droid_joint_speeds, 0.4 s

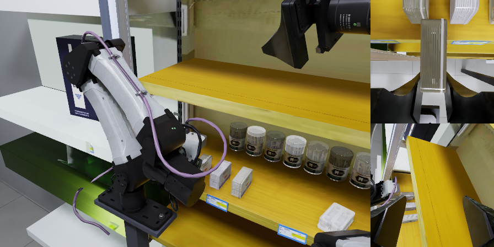R joints 39 38 77 -42 -33 -31, 101 -52 444, 32 95 -5, 83 -25 49, 83. L joints -97 60 21 -63 -49 -102, 95 136 37, 77 3 -64, 1 -100 -4, 29. Camera -388 -174 499, 76 49 -43, 54 -84 0

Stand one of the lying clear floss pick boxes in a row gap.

[0.00, 0.00, 0.00, 0.00, 0.00, 0.00, 0.04, 0.19, -0.09, -0.05, 0.16, -0.01, 0.28, 0.79]
